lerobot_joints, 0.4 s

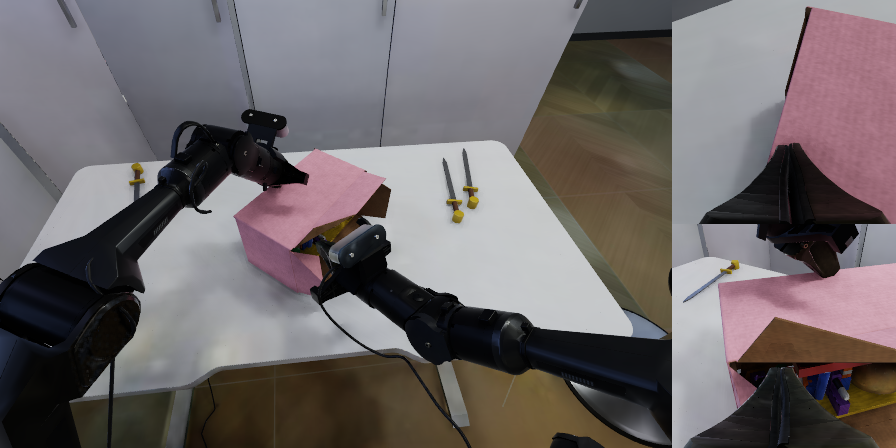R joints 43 84 -36 13 -30 -8, 321 -14 161, 78 57 -26, 59 -81 -1, 0. L joints -24 114 -105 -4 43 1, 504 55 158, 59 -26 -76, -41 -91 -1, 0. Camera -15 -10 607, 65 -5 -76, -7 -100 0
{"right_j1.pos": 43.1, "right_j2.pos": 83.6, "right_j3.pos": -35.6, "right_j4.pos": 12.5, "right_j5.pos": -29.7, "right_j6.pos": -7.7, "right_grip.pos": 0, "left_j1.pos": -23.5, "left_j2.pos": 114.2, "left_j3.pos": -105.3, "left_j4.pos": -3.8, "left_j5.pos": 43.1, "left_j6.pos": 1.0, "left_grip.pos": 0}

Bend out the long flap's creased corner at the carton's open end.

{"right_j1.pos": 40.4, "right_j2.pos": 86.3, "right_j3.pos": -46.2, "right_j4.pos": 10.0, "right_j5.pos": -21.9, "right_j6.pos": -7.3, "right_grip.pos": 0, "left_j1.pos": -23.5, "left_j2.pos": 114.2, "left_j3.pos": -105.3, "left_j4.pos": -3.8, "left_j5.pos": 43.1, "left_j6.pos": 1.0, "left_grip.pos": 0}
